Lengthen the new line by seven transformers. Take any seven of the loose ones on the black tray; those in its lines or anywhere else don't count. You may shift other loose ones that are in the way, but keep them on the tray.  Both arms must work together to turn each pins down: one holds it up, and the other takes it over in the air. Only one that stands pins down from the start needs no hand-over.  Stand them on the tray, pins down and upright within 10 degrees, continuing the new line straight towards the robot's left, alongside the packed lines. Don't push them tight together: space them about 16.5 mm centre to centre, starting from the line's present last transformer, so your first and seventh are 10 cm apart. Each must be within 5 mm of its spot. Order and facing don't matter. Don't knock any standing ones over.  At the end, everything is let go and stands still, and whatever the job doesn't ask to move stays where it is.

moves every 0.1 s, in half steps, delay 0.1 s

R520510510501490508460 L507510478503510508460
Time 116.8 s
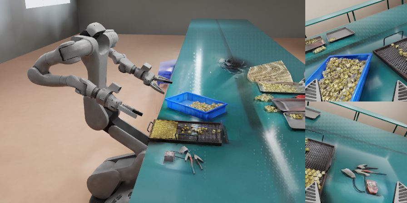C521 R484665634587538470481470407119e340629705 L526664753587538468456528414119e415601851

R542520521504480516460 L516520456507518512460
R564516524502472518460 L523524434511526517460
R575516526503466520460 L527524422511532519460e599544498
R581512524501464521467 L533520420511534519467e625532493
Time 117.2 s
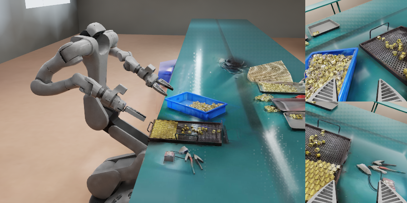C521 R491671640585551486500473404053e348643692 L528670744576550459442525423054e424604851

R584512521501464521492 L540520422511532517491
R583514519501464521500 L544518422512532517500
R582516521501464521500 L542518423512532517500
R580518522502466523500 L548508427514532514500
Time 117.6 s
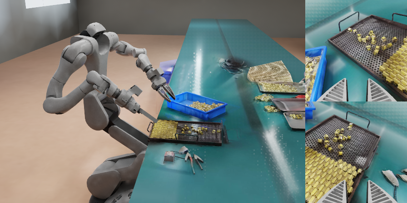C521 R506678647576565510530479407032e374660655 L532678728555565447422517440031e451604848

R579518518502466523500 L551500429512532515500
R578514515501468521500 L557484433512530510500e618524443
R574512512500470519500 L561468421510532516500e620588431
R569506509499474515500 L561480404511538517500e634596411
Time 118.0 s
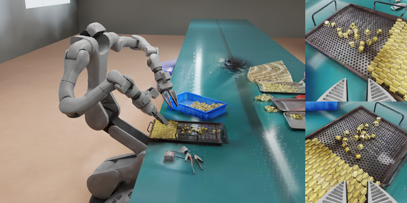C521 R519685655558576529555490417032e401655633 L535684719538574445412511455031e474594839

R564504507501476515500 L555494387509542520500e648576391
R554502508502480512500e580444450 L547498388511540517500e642546387
R546498505501484508500e565444455 L545498401509534514500e625516391
R534492488497492503500 L541484432506522504500e582492426
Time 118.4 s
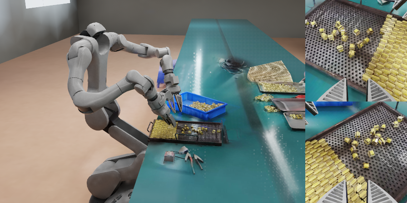C521 R528689659542581540569500427032e418647624 L539691707516581444404500472031e489606829

R520488491 L540462464498506494500
R506494500 L516482490
R499500504e498492490 L504498499
R499500504e497492491
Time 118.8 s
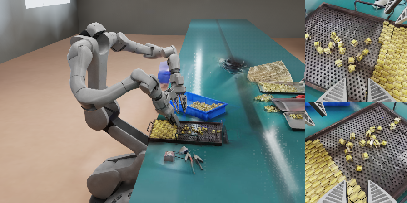C521 R531688658541582540570500429032e422643621 L544687701513581443402500478031e498605821

R501498497
hold
hold
hold
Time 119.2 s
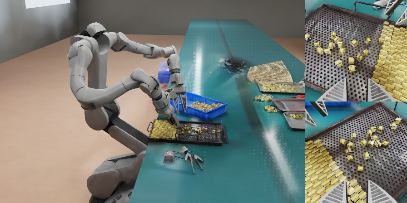C521 R532688658541582540570500429032e422642620 L544687701513581443402500478031e498605821

R504502505494486496489 L502500499500500500492
R505504509488472491489 L502500499500500500492
R510504503478458487500
R513506502472448482500e507450459
R518502504469438479500e515444459 Le504482501
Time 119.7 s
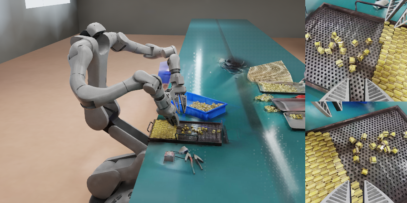C521 R532691662535584541588486454020e424638616 L544687701513581443402500478022e498605821

R526494495465434474500 Le506480500
R527494499465430474500 L506490500
R520500510464428477500
R521500512467432478500e540462492 L494506502
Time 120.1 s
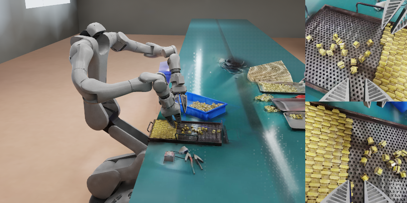C521 R535692662531588536594467500020e427631612 L545687701514581443402501478022e498603821

R520500514469434479500e540458492 L494504502
R529492502473446478500 L502494482498502507500
R524498508479454482500 L505484462495506515500e531484468
R515510512488470490500 L513472442492508518500e543482448
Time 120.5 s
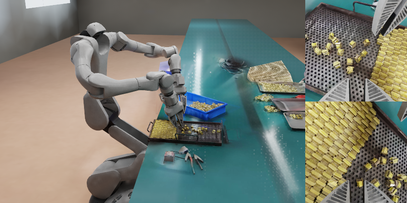C521 R538695664528591529577460551020e435625612 L542688698506582442402493480022e501602817

R513514512494484494500e516480498 L527456428490508519500
R510518509497494497500e513480495 L522462432492508518500
R517506500 L518468443492506513500
R510504498 L514480467496504506500
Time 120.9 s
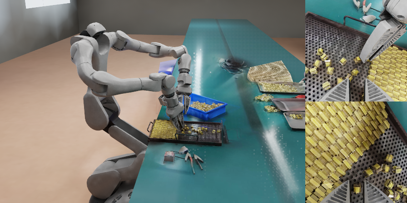C521 R540698666528592529572460557020e437623612 L545682687493578438403480486022e508600808

R504502499 L509492488
L506498498
hold
hold
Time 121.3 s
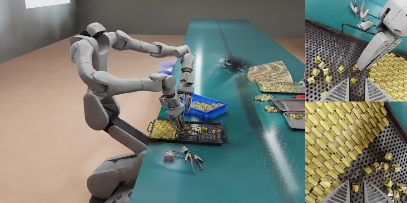C521 R540698666529591528572460557020e438623613 L546680684491577437403478487022e510599804

hold
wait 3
R503508501
R503514503
R505520507
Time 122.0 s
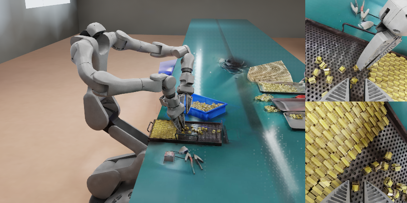C521 R541699666529591528572460557020e438623613 L546680684491577437403478487022e510599804

R503526508
R501524508e506492500
R498518507e508488497
R511498500
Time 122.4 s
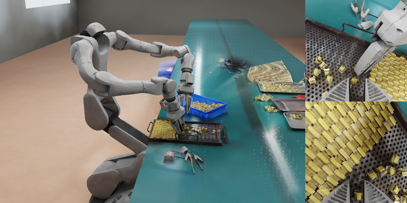C521 R541704668528592528571460558020e439624614 L546680684491577437403478487022e510599804

R506500500
Le501488502
Le501488502
R500500500503500501488 L502492499
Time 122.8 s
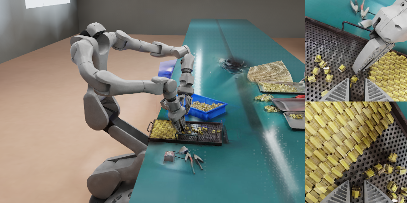C521 R542704668529592528571460558020e440623614 L546681685491578438403479487022e510599804

R500500500503500501488
L494504500
Re502490495 L494504500
R499488503e502484493
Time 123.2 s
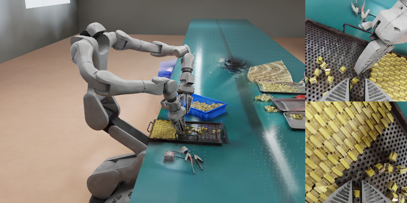C521 R542704668528591529571460557011e440622613 L547680684491577437403478487022e510598805

R499478498500500500505
R501464496488492491500
R502456493479484484500
R504460492470474477500
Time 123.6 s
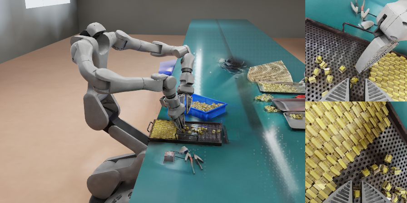C521 R542697668532592525565460564011e439619611 L546681684491577437403478487022e510598805

R503472490462468471500
R500474494456460465500
R498472494452456460500 Le503488501
R497470497447454460500 L502494495499500503500e506484494
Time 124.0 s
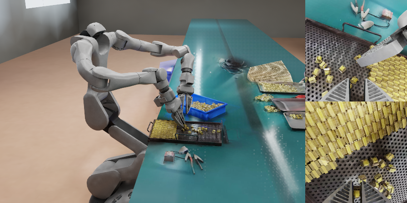C521 R544692666548587509540470586011e436617609 L546681684491577437403478487022e510598804

R496472499447452460500e464494483 L511484490497500503500
R494476500448452461500 L509472467495504515500
R497472497448454461500 L513458447492510524500
R493476498451458464500 L524450438489510523500
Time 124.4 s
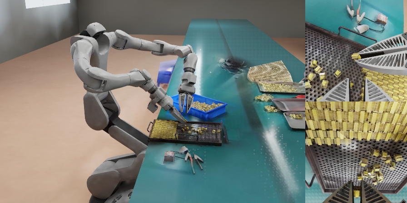C521 R545685665572569497503501600011e428617605 L546677681483575436405469490022e513595799

R487488498457460469500 L524452438490508520500
R488494496463468475500 L512480457496504512500
R489500493470476481500 L502502471
R490504497482484492500 L495518481
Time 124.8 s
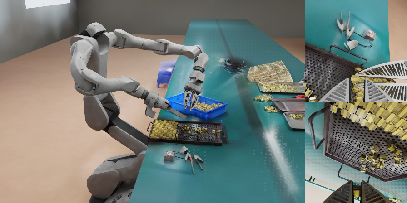C521 R546678665588547501480535591011e418618603 L549670670471568433410457497023e517591783

R490512495493494498500 L494524483
R495508498e488508502 L495520491
R494510500 L497512499
R496508499 L501506502
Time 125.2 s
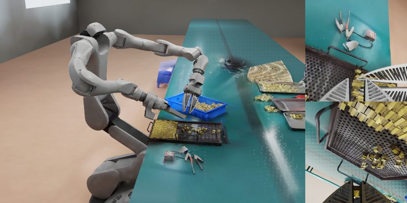C521 R545679665589546502478538590011e415618603 L548673668471568433409458497022e517592781

R497506499 L501506502
R499504498 L501506502
L501504502
hold
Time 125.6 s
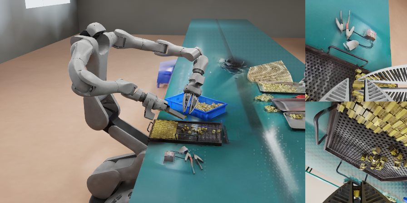C521 R544680665588547502478538590011e415619603 L548673668471568433409458496023e517592781

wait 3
L499502503
L499502503
L494506500499498503500
L490510497
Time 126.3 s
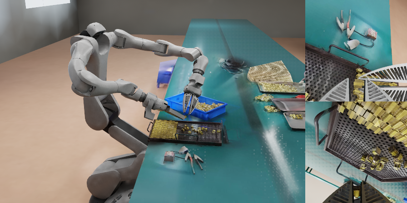C521 R544680665588547502478538590011e415619603 L548674668471568433409458496023e517592781

L489512493
L491512488
L491510486
L494508489
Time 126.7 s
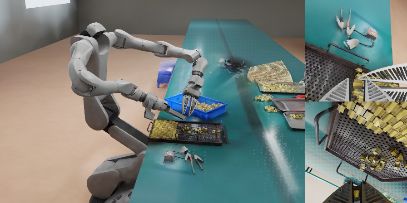C521 R544680665588547502478538590011e415619603 L547676667471568433410457495023e517594781

L495504493
L497500497
hold
hold
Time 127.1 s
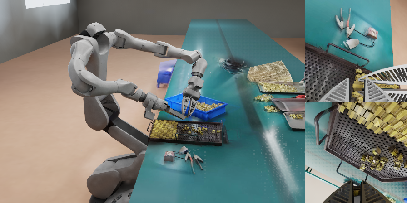C521 R544680664588547502478538590011e415619603 L546677666471568433410457495023e517594780

L497498499498500501487
L497498499500500500487
L500500500500500500494
L501500502500500500495
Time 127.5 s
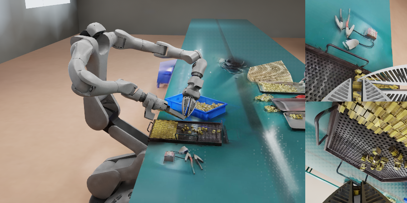C521 R544680664588547502478538590011e415619603 L546677666471568433410457496015e517595780

L500500500500500500495
L500500500500500500504
hold
R498500501500500500520
R498500501500500500520
R500500500500500500512
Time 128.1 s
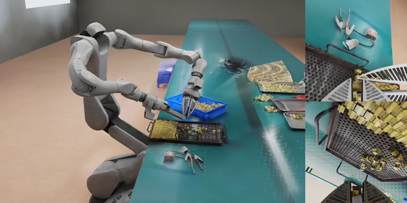C521 R544680664588547502478538590023e415619603 L546677666471568433410457496015e517595780

hold
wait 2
R494498500 L501498502
R487494500 L501496504
R478490499 L503494508501502497500
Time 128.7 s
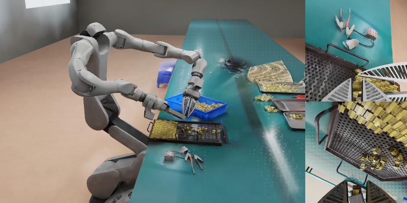C521 R544679665588547502478538590029e414618603 L546677666471568433410457496015e517594780

R471488498 L504492511503504497500
R449488506490494514500 L493524509522514484500
R428490513480488526500 L483552506536524470500
R426480520468480535500 L471562491541534462500
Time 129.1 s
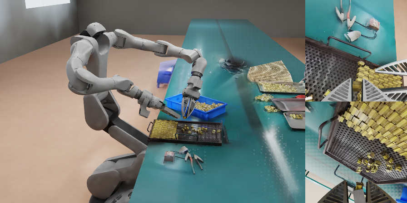C521 R532679666583556502470541586029e416614601 L544683669473579445406467499015e517591774

R426480525464476541500 L469572486545538458500
R444474527465476534500 L472556482535530468500
R459474523471478525500 L481538483523520477500
R486480514485488512500 L497524492512510487500
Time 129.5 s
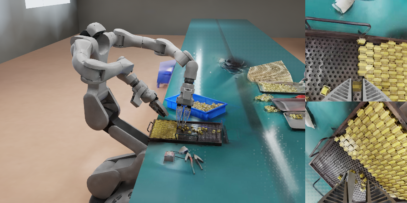C521 R517678671564577498446547570029e430605602 L539696667484595473402487513015e516586758

R504486505494496502500 L501512496503504497500
L506504500
L503502501
L503504503
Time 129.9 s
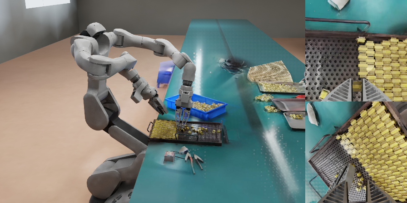C521 R518675671564577497445548568029e436602604 L539697666484595474402488515015e515586755

L503504503
L503504503
L503502503
hold
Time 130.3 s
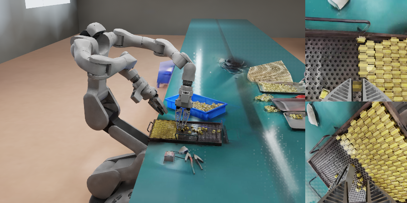C521 R518676671563577497445548568029e436602604 L539697666485595474402488515015e515586755

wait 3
L500504500
L498506501496498499500
L498512501
L493514505495498504500
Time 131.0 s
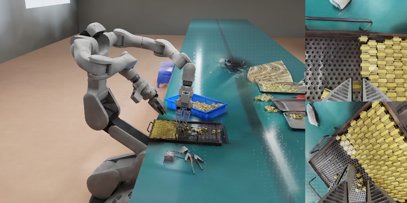C521 R518676671563577497444548568029e436602604 L540699667486595472402490514015e515588757

L489512500
L489512498
L485508493
L484502491
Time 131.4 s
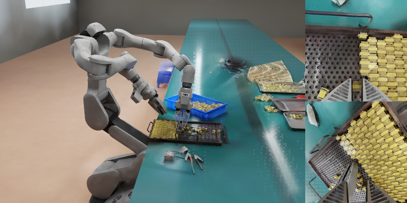C521 R518676671563577497444548568029e436602604 L539701667485595471402489514015e516590758

L487500492
L487500494
L490498495
L492498496
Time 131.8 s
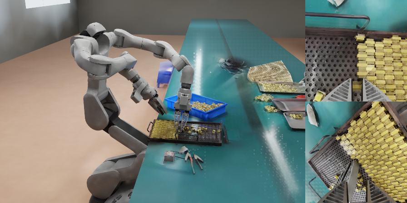C521 R518676671563577497444548568029e436602604 L537702666485595471402489514015e516590758

L494498496
L494498496
hold
hold
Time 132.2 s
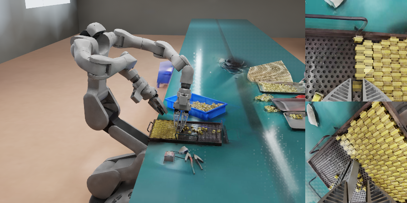C521 R518676671563577497444548568029e436602604 L536701666485594471402488514015e516590758

hold
L500500500500500500514
L500500500500500500509
L500500500500500500505
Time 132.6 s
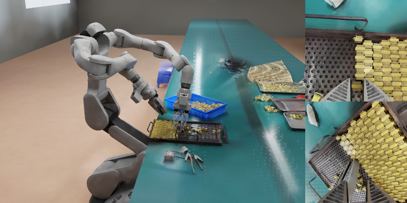C521 R518676671563577497444548568029e436602604 L536701666485594471402488514021e516590758

hold
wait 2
L500494500
L500488500
L501474504
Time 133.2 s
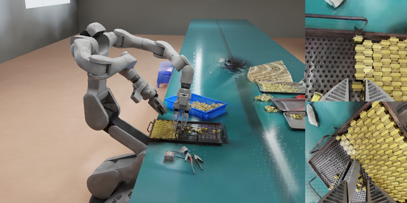C521 R518676671563577497444548568029e436602604 L536701666484594471402488514024e516590759

L501466508498500501500
R525520506490494512507e558468524 L508458546486492509500
R553540511479488525507e609448554 L515456582476484517500
R592542520469478532494 L526472620470476523500
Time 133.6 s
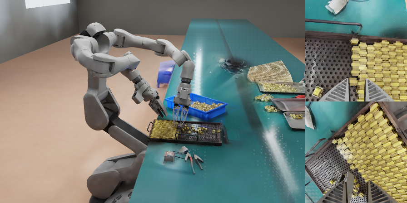C521 R519680671557582494439547564034e443600608 L536693670481591464402484512024e517589770

R603558527464474543491 L522482632467474527500
R594558524467478537495 L519494618474480522500
R575556524473482531500e589482642 L512498593481484518500
R535544519487490517500e546474579 L506498547490492508500
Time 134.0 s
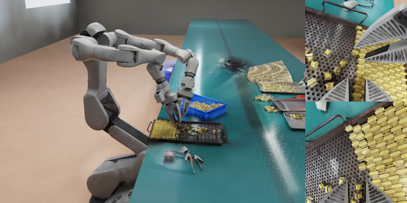C521 R538694674534592480418539543025e468594632 L540688694474576441405468501024e513593800

R523520511495496504500e519470536 L502504518
R520504508
R511502507
R506506504
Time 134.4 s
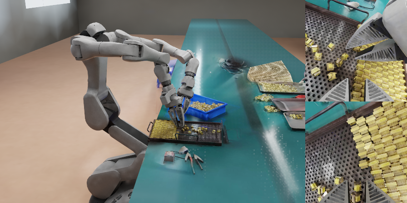C521 R541697674532592479417538540025e473590640 L541688696474576440405468500024e511594805

R505506502e504466505
R501506504e504466505
R514488510
R506496506
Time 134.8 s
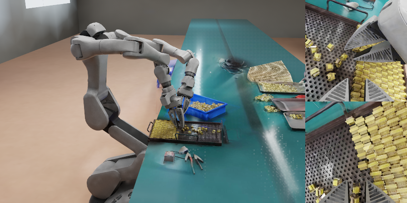C521 R541698674532592478417538540025e473587640 L541688696474576440405468501024e511594805

R502500506
R502500506
hold
hold
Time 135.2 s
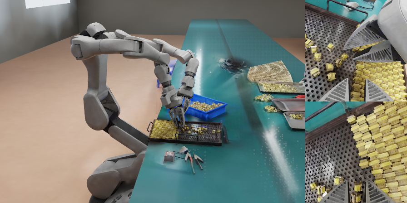C521 R542698675532592479417538540025e473587640 L541688696474576440405468501024e511594805

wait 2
R502506499
R503514497
R504522492e502486506
R502528493e503482509
R511512500
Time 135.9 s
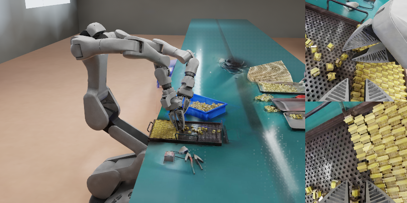C521 R542702673532592479417538540025e474586641 L541688696474576440405468501024e511594805

R506508500
R503508497
R501508497e503484508
R497508499e503484508
